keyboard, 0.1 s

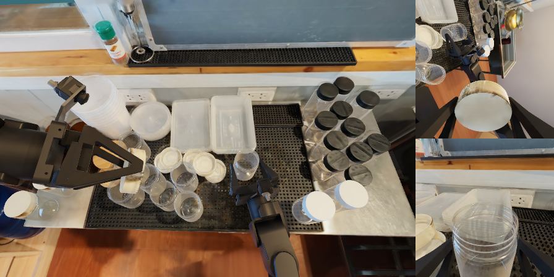R 78 513 183, -22 4 97, 97 1 22, 71. L -121 266 93, 85 53 2, 52 -83 -18, 60. Camera 576, -4 89 45, 100 4 0

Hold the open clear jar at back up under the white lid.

R> x30 L> x15
